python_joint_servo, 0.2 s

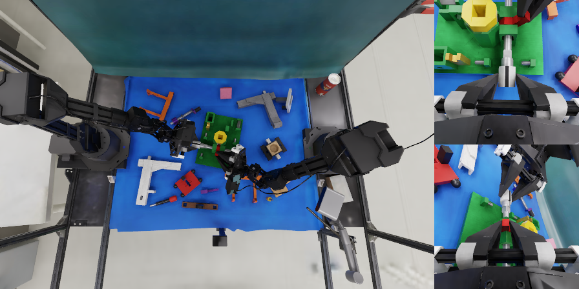R joints 25 25 36 68 -58 -75, -35 -5 73, 50 80 -34, 69 -13 71, 12. L joints 9 5 51 73 -14 -58, 11 90 49, -11 -64 -76, -99 17 0, 28. Camera -147 15 801, 21 -2 -98, 2 -100 2
right.servo_j([0.432, 0.444, 0.624, 1.192, -1.007, -1.314])
right.gripper.move(0.012)
left.servo_j([0.153, 0.095, 0.896, 1.275, -0.240, -1.004])
left.gripper.move(0.028)

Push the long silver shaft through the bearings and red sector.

right.gripper.move(0.000)
left.servo_j([0.143, 0.109, 0.866, 1.325, -0.229, -1.065])
left.gripper.move(0.000)
